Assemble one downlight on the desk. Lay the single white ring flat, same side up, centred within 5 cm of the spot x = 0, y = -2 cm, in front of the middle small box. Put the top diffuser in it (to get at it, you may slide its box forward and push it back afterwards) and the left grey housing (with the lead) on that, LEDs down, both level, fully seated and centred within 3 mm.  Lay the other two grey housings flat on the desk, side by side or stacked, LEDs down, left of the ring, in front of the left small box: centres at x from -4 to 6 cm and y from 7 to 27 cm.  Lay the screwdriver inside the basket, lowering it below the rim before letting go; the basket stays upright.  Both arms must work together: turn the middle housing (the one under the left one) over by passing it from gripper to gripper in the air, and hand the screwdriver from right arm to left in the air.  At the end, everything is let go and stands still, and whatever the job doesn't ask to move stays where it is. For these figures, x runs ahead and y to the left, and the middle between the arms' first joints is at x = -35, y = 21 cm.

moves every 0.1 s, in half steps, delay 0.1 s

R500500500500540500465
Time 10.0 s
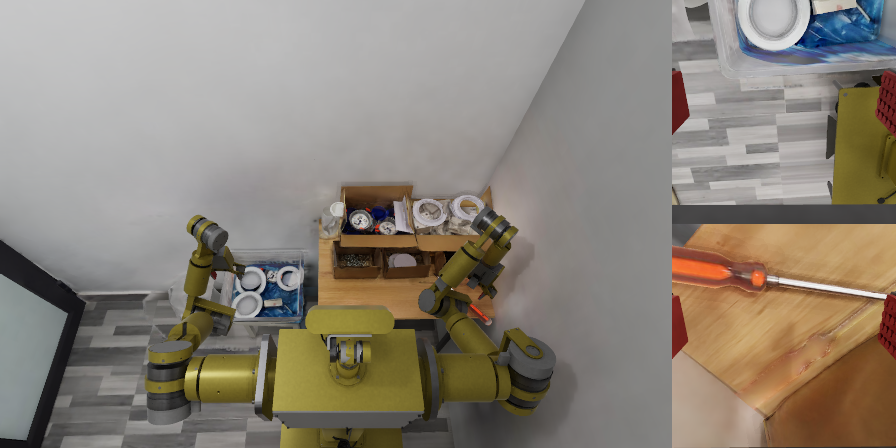C556 R618799387499600502425498566085e577768363 L404811403502600501600498496085e391782359

R496500500499578502466
R493500501499584502476
R494500500499584502500e499502497
R492500499499582502506e505508498
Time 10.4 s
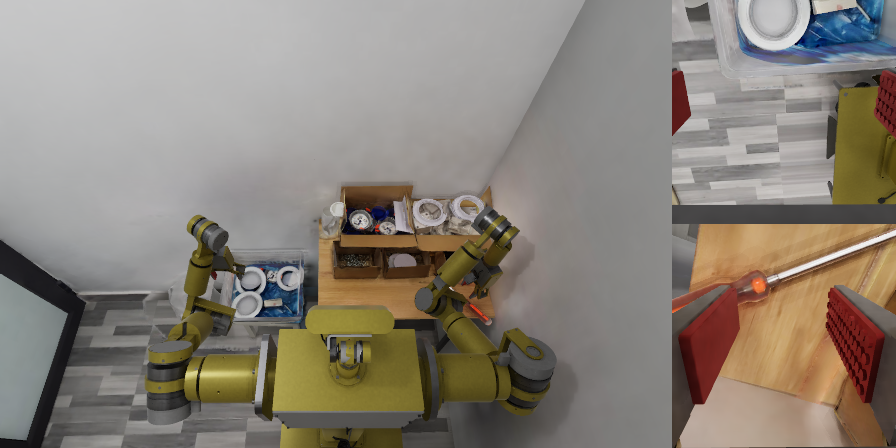C556 R618799387500600502475498597045e574765362 L404811403502600501600498496084e391782359

R498502499500584500500
R496500500499584502500
R494500500499582502500e500500500
R493500501501584503500e505508498
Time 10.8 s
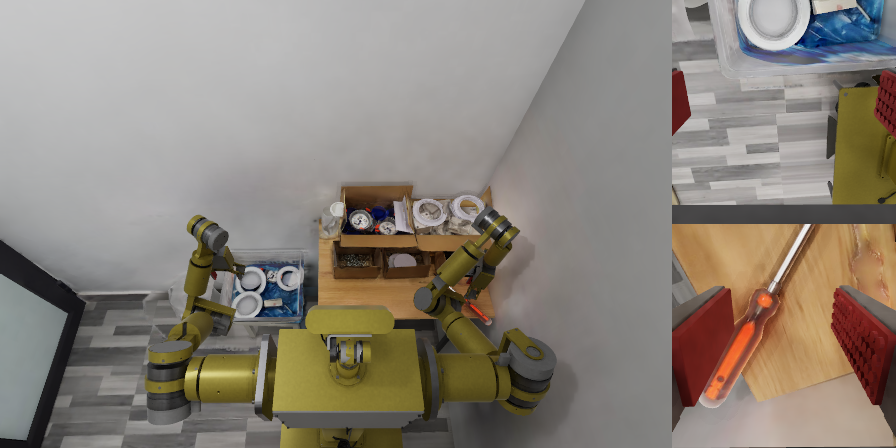C556 R619799386500600502542498591048e573765362 L404811403502600501600498496084e391782359

R496500500499584502500
R496500500499544502500
R494500500e503506499
R496500500e503508497
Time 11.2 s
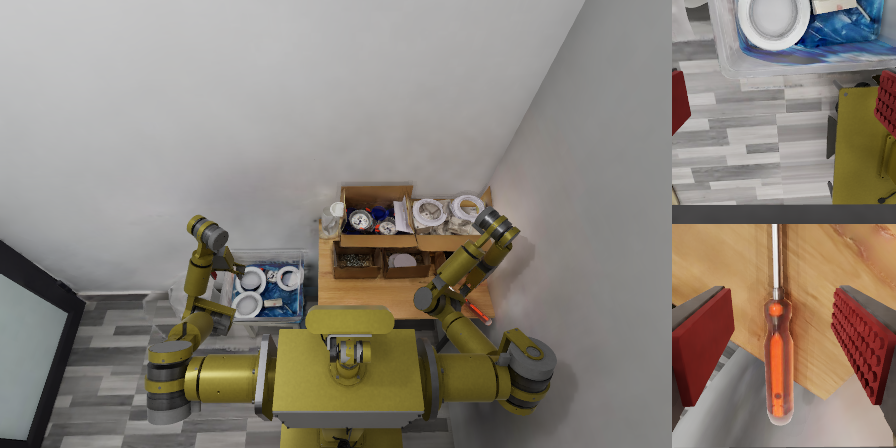C556 R618799386500600502578499562048e573765363 L404811403502600501600498496084e391782359

hold
R494500500
R494500500
R496500500
R496500500
R496500500
R496502500
R496502500
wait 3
R502502494e501502498
R517510479503498503500e508504501
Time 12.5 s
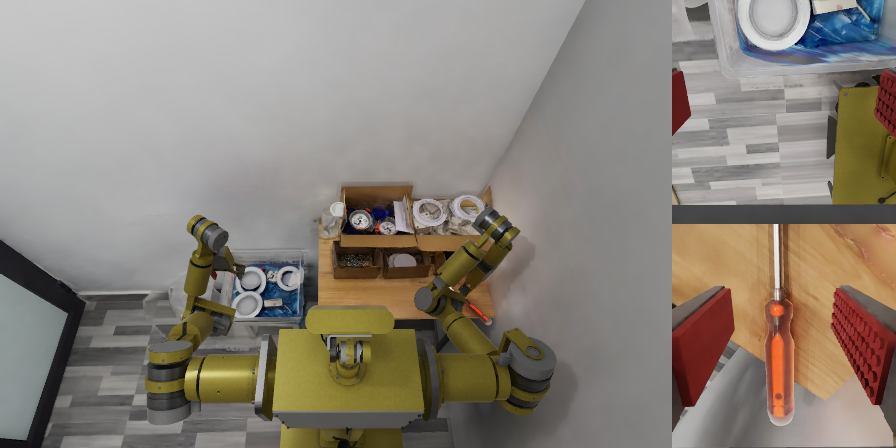C556 R618799386500600502578499562048e574765363 L404811403502600501600498496084e391782359

R531518461508500508500e516508502
R535522452510502508500e520508504
R530520454506502507500e520508504
R518514468505502504500e514506502
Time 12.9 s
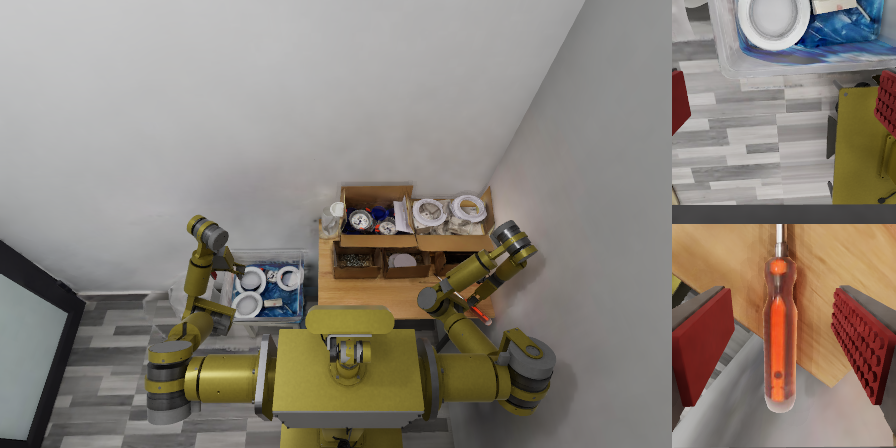C556 R624802378495600508577499563048e576767363 L404811403502600501600498496084e391782359

R507506488e504502500
hold
hold
hold
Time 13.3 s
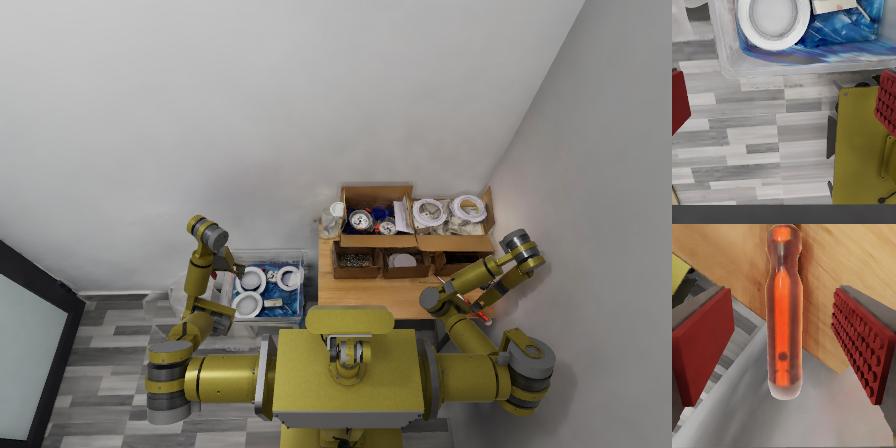C556 R626804375494599510578499562048e578768362 L404811403502600501600498496084e391782359

hold
R510522487497500497500e496514488
R531562461490502492500e492538466
R534568454488502493500e491540464
R514534471493500497500e497520481
R500508494
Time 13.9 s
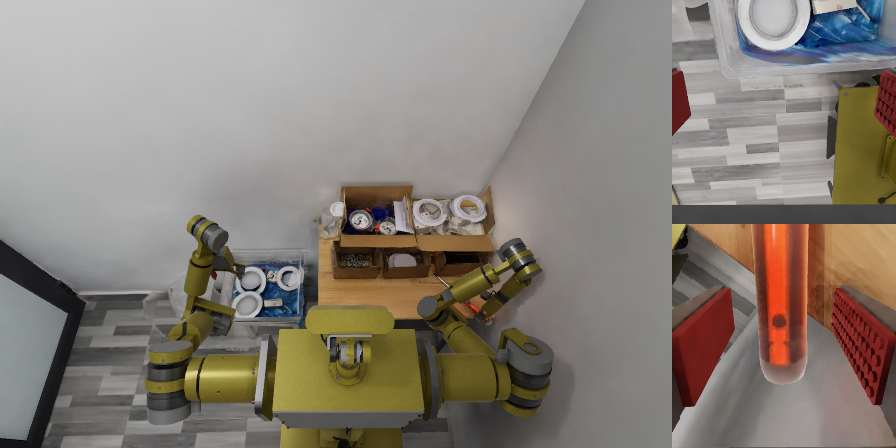C556 R632814368499600503579499562048e577773358 L404811403502600501600498496084e391782359

hold
hold
hold
R500500500500500500491
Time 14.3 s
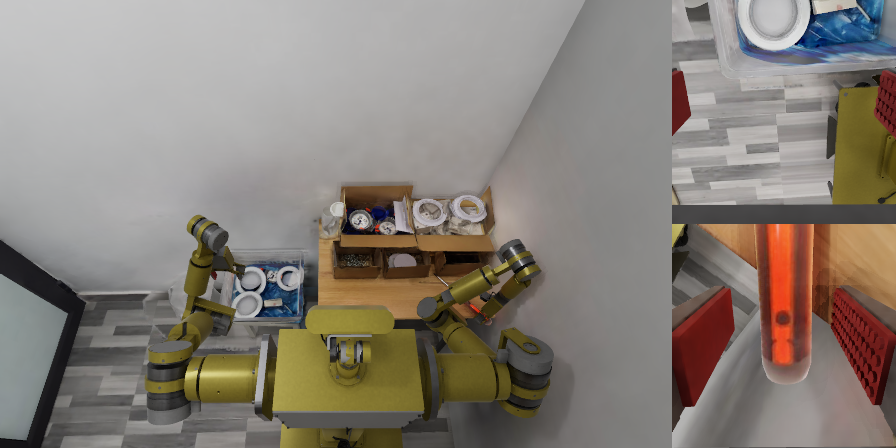C556 R632814367499600503579499562048e576774357 L404811403502600501600498496084e391782359

R500500500500500500491
R500500500500500500483
R500500500500500500483
R500500500500500500483
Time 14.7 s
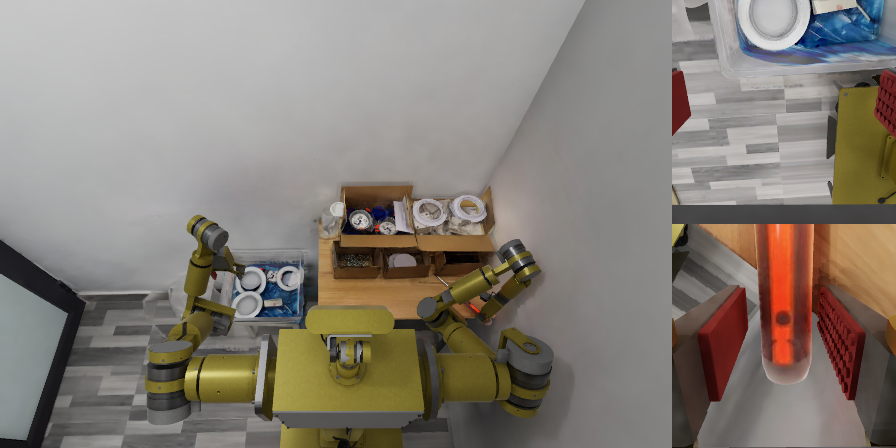C556 R632814367499600503579499562030e576774357 L404811403502600501600498496084e391782359

R500500500500500500485
R500500500500500500491
R500500500500500500491
R500500500500500500491
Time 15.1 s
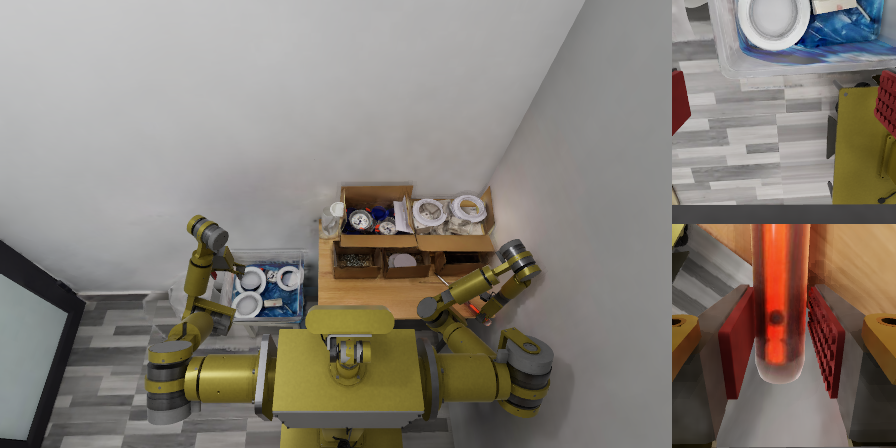C556 R632814367499600503579499562025e576774357 L404811403502600501600498496084e391782359

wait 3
R502496501e502500501
R509484499499496491490e498502499
R515470500499492482490e490504492
R521458502498488473490e487506490
R522444505497484466490e485508485
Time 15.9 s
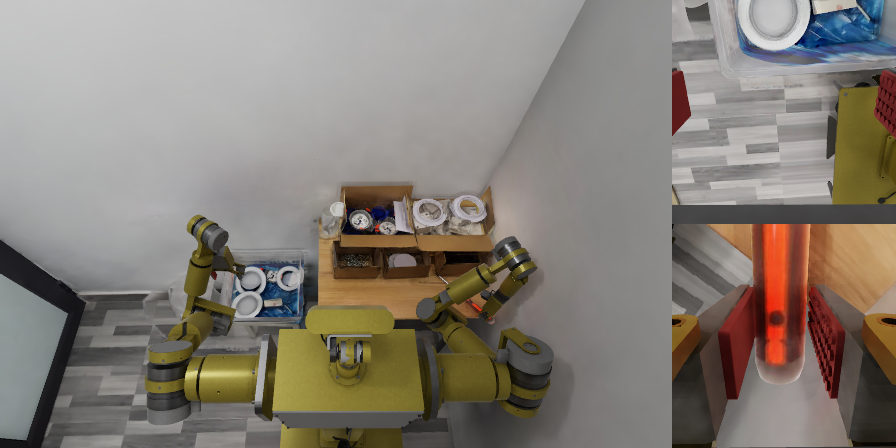C556 R634809368508600503576492565025e575774356 L404811403502600501600498496084e391782359

R520432504498484462490e485510485
R519422506500484459490e485512483
R515416506501484457490e485512483
R507410503501484455490e485512483
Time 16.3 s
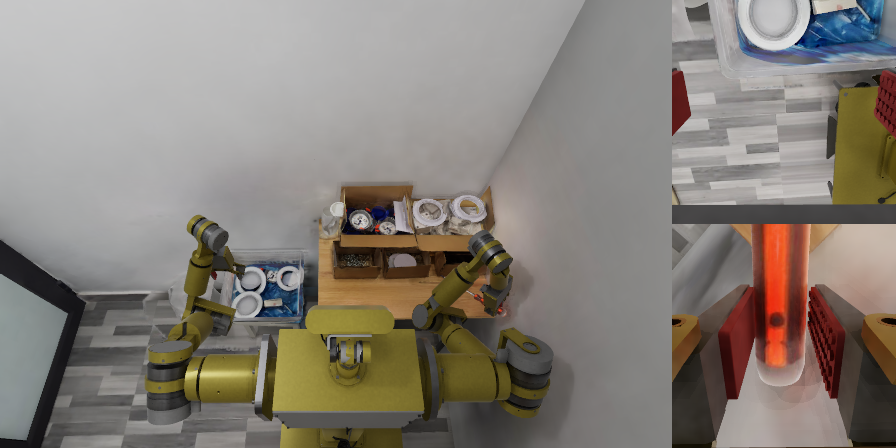C556 R639794368537593504562472573025e572777353 L404811403502600501600498496084e391782359

R499410502502486458490e488512482
R495416502505488461490e491512485
R492424499506490466490e493512486
R489438495503492471490e494510489
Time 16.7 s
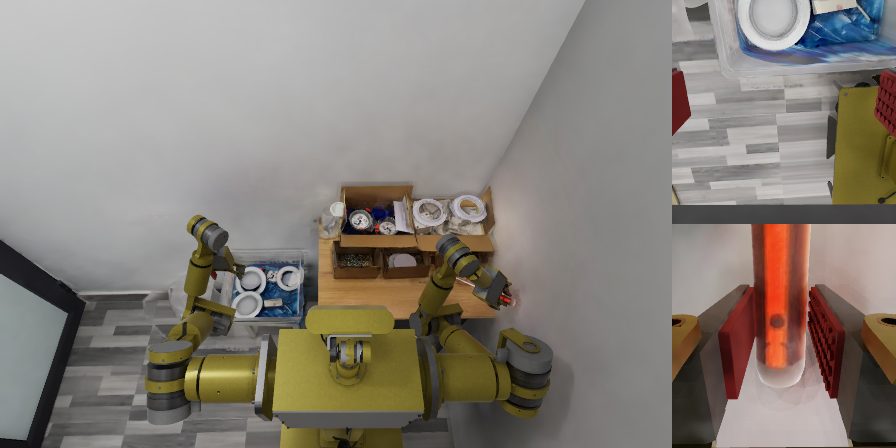C556 R638775369563577511543454578025e570779350 L404811403502600501600498496084e391782359

R490454498505494478490e496508490
R494474500503496488490e496504494
R496490498e498500499
hold
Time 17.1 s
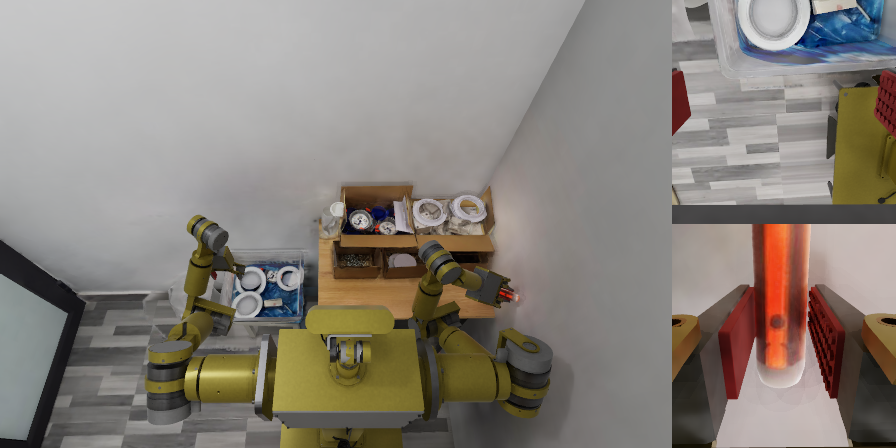C556 R637767368572568515534447578025e569781348 L404811403502600501600498496084e391782359

hold
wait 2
R506494500497500492490e503508493
R522472500486496472490e509526478
R529440503472490447490e515546454
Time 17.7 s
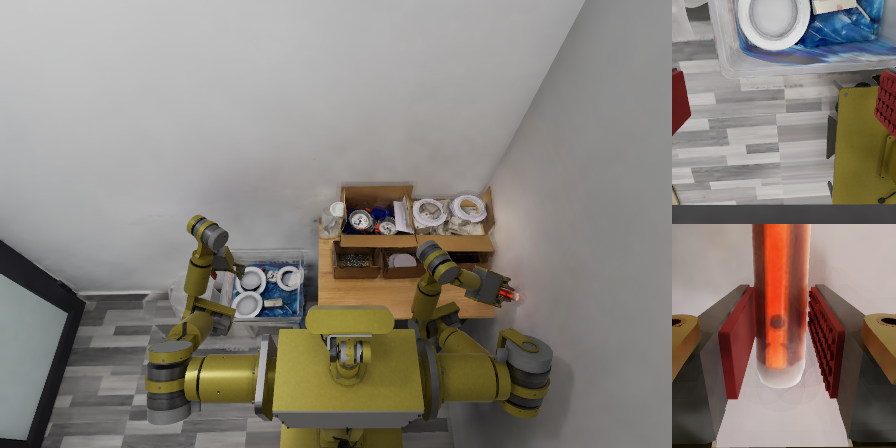C556 R638764368576564514530448580025e569783345 L404811403502600501600498496084e391782359

R517412516462482426490e522562431
R482396538451474410490e531572411
R430396564446468402490e535570395
R369416586443460398490e537562381
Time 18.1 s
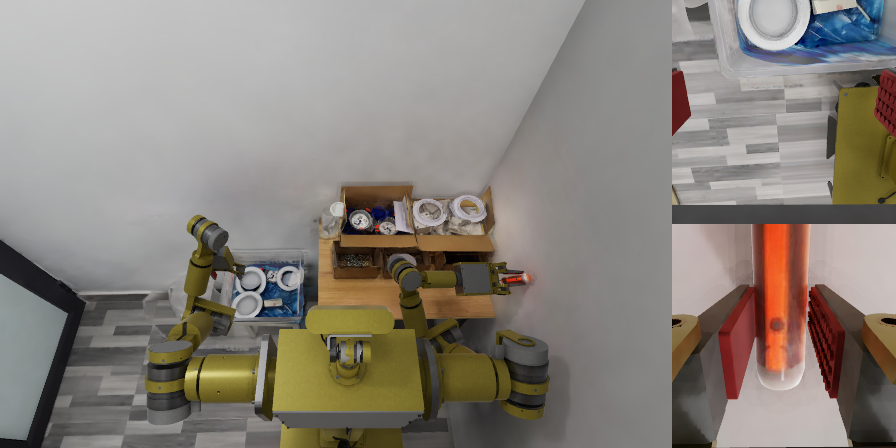C556 R637743375598514516489470595025e574795330 L404811403502600501600498496084e391782359

R315452592444454401490e538552377
R282500582447454409490e537538381
R285540558457458421490e533524395
R320552531468464441490e527514418
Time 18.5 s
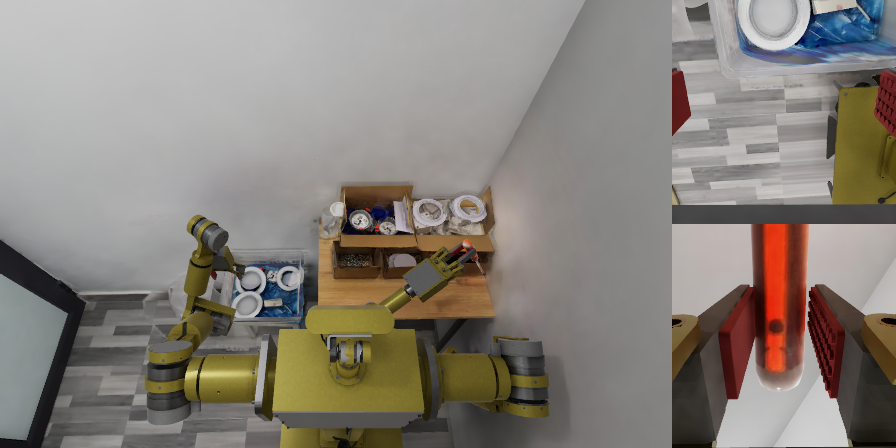C556 R595735394575460552457529585025e581805307 L404811403502600501600498496084e391782359

R391542511479480467490e515506452
R460518503492492488490e505502483
R494502500
hold
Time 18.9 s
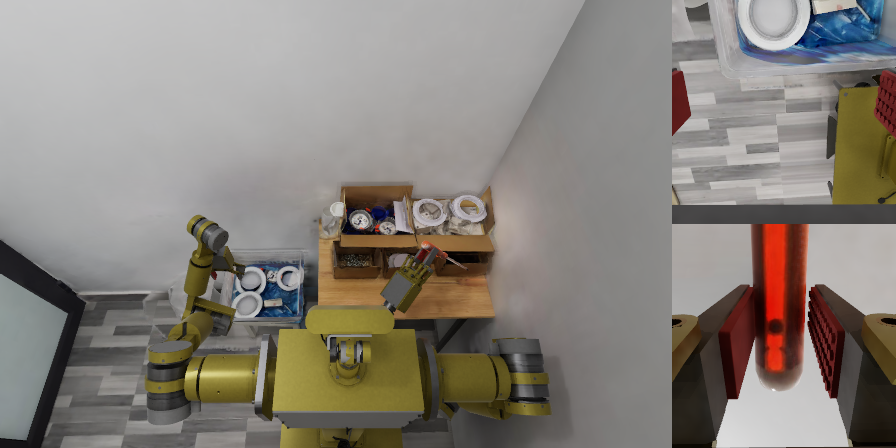C556 R575742396557453567454550574025e585807297 L404811403502600501600498496084e391782359

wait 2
R499500502e499500502
R494496508501498498490e499500502
R489488517502494496490e500500504
R484484524502492496490e503500508
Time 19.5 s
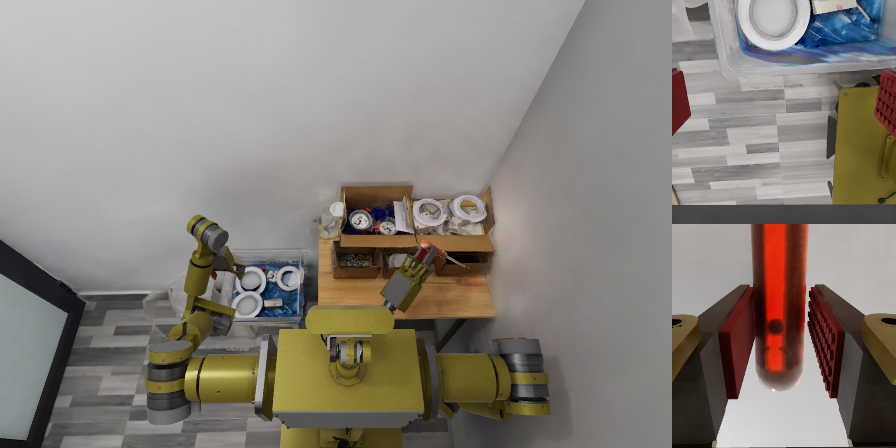C556 R574741398555452568454550573025e585807297 L404811403502600501600498496084e391782359

R477478529500488494490e502500510
R470472535501486492490e504502510
R466470540501484492490e503500514
R461466542502482490490e505502515
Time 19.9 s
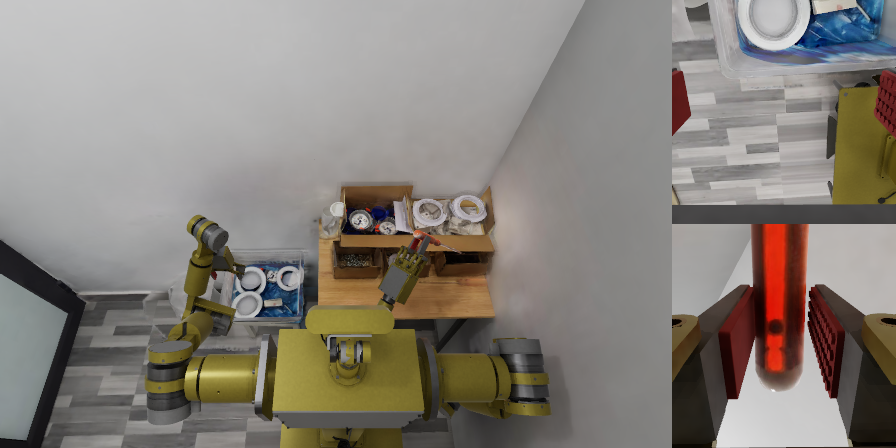C556 R568736405546449573449552569025e586807299 L404811403502600501600498496084e391782359

R456462544503482488490e506502516
R449458544502480486490e506500518
R444456542502478484490e510502517
R440458540502476484490e511502520
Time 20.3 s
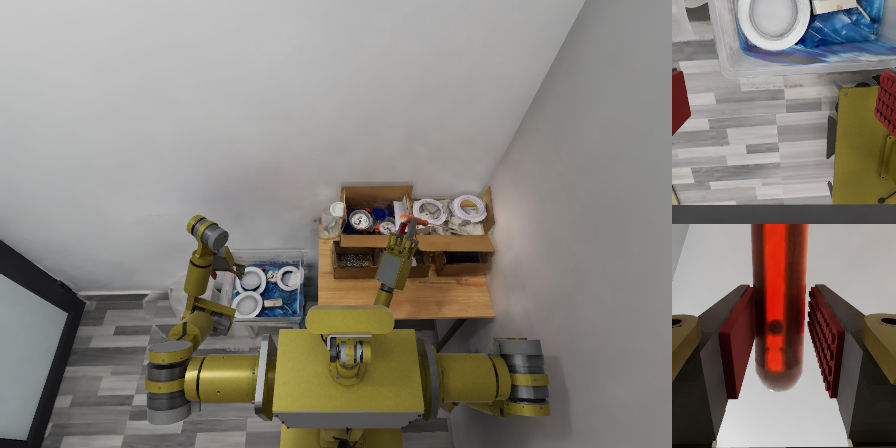C556 R556727414528444578445557561025e587807303 L404811403502600501600498496084e391782359

R437456537503476482490e510500522
R430456532504474480490e510500522
R428460527503474477490e510500522
R429464520503476477490e510500524
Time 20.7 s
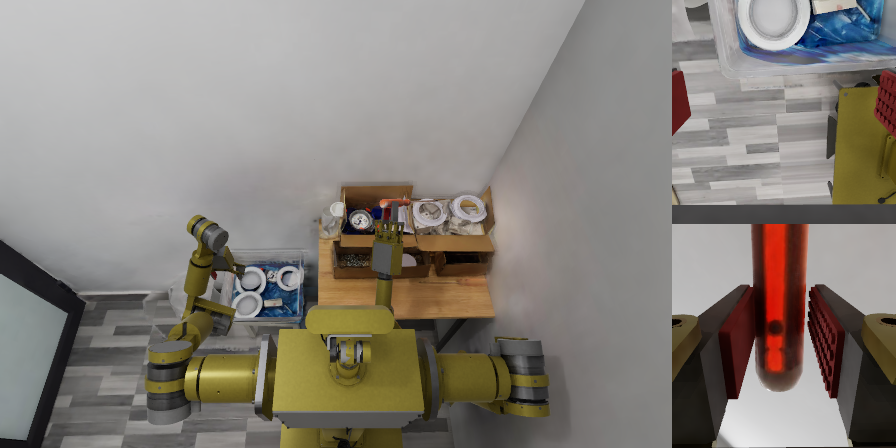C556 R541718422503440580443564551025e589807307 L404811403502600501600498496084e391782359

R427466513503476477490e511498526
R423472507502474475490e512498524
R426478502503474473490e512498524
R428486496503476471490e513498525
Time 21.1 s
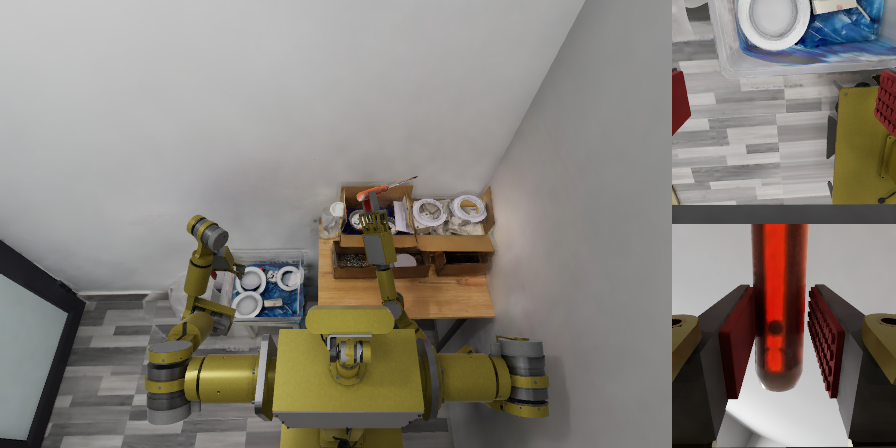C556 R523712424475441577447574541025e591807313 L404811403502600501600498496084e391782359

R432494491502476470490e513496525
R435502484502476470490e512496524
R441508480502480470490e512496524
R446514478500480470490e512494524
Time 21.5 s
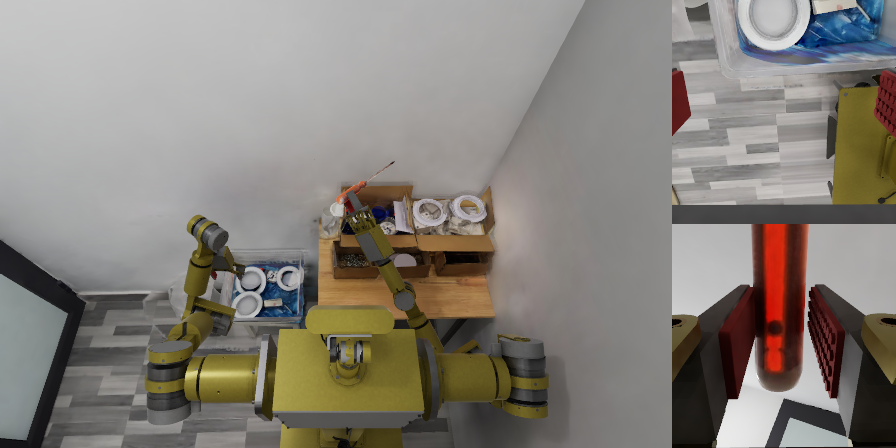C556 R508712421449449569459585532025e594806318 L404811403502600501600498496084e391782359

R456522480500484468490e512494524
R461528475502482470490e512494524
R468534474500484470490e512494522
R477538473499486471490e512494522
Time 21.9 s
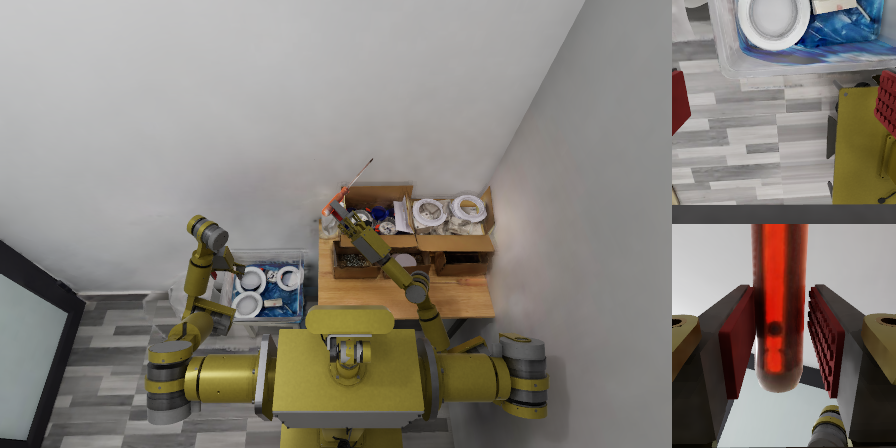C556 R498719416428464560476593527025e596805324 L404811403502600501600498496084e391782359

R483542473499486471490e511494520
R487544475498488473490e509494521
R494542478498490473490e509494519
R498544478498492473490e508494518
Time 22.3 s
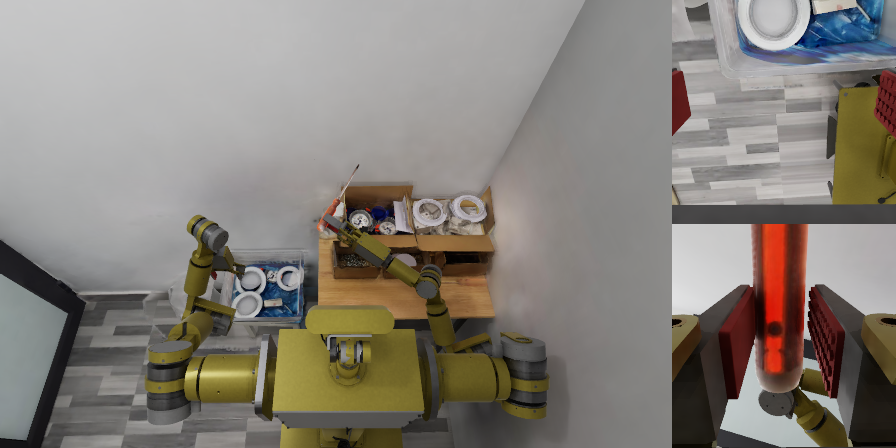C556 R494729410417482552495597524025e599804328 L404811403502600501600498496084e391782359

R506538481498494478490e509494515
R505540483498494480490e510496513
R508536486499494482490e508496512
R510532487498496484490e507496509
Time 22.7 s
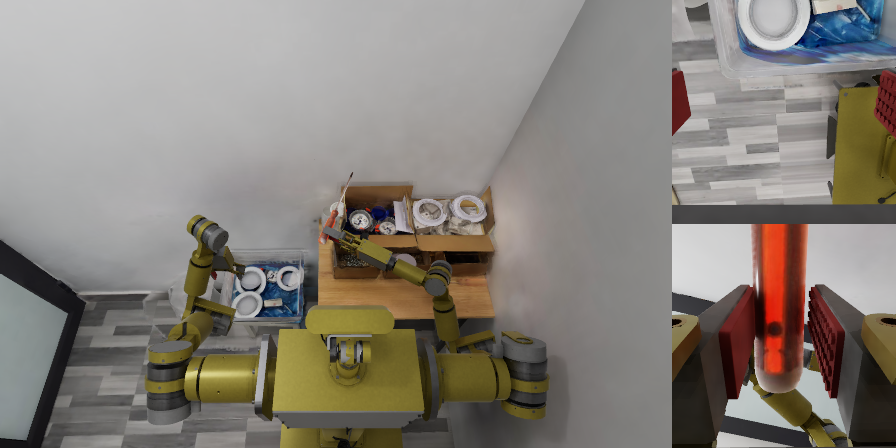C556 R495738405412498548511597523025e600802331 L404811403502600501600498496084e391782359

R511528489499498487490e505496509
R508520492499498491490e504498506
R507514494499498493490e502498505
R504508495e500498504
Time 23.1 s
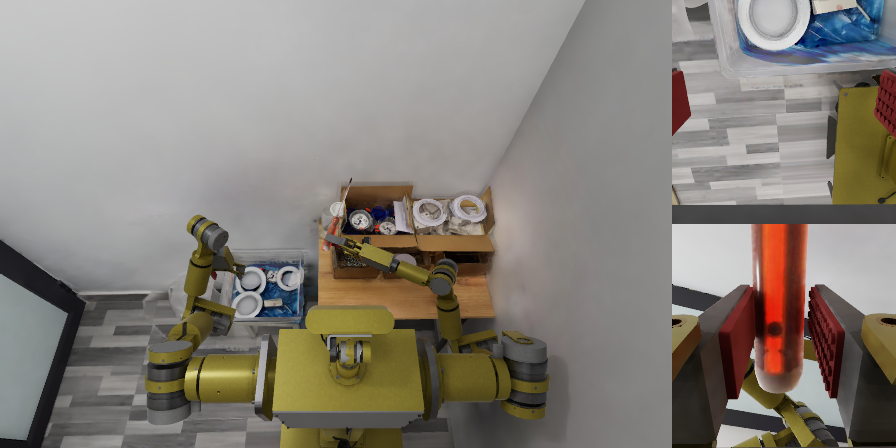C556 R496744403412507546519596522025e601802333 L404811403502600501600498496084e391782359

Re501500503
hold
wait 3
L512496507502502496500e503496503
L548488526502508486500e511486515
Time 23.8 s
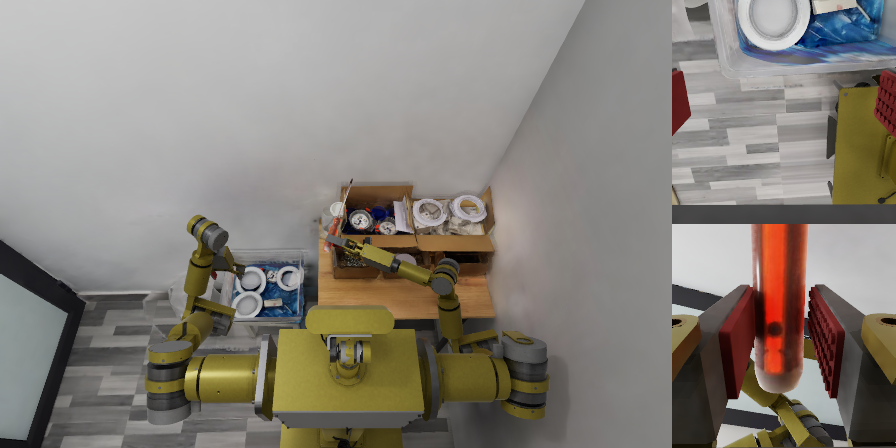C556 R497744403412508546520595522025e602802333 L405811404502600501600498496084e392782359

L593472547503516473500e520472530
L634448558505522463500e528458542
L668422559507526453500e535448547
L693392552506530444500e538438548
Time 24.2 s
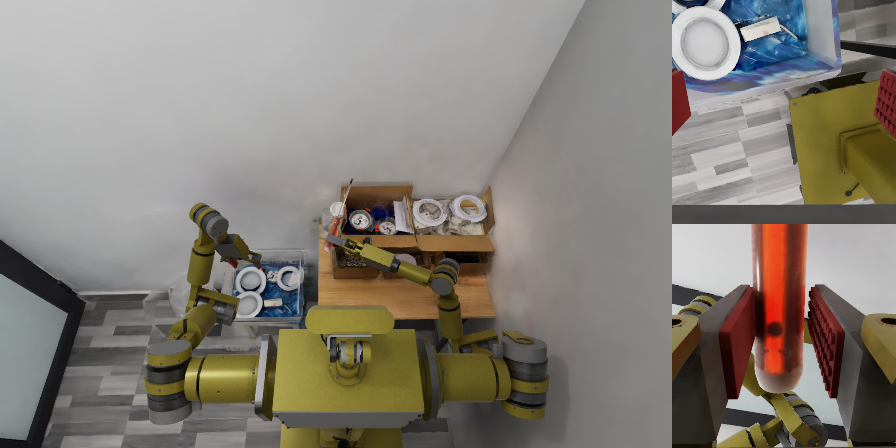C556 R497744403412508546520595522025e602802333 L428803414525597502595475482084e396775366

L705360533504532439500e542428550
L701332512500530437500e544424546
L683316492497528438500e540424538
L655314476497526445500e537428531
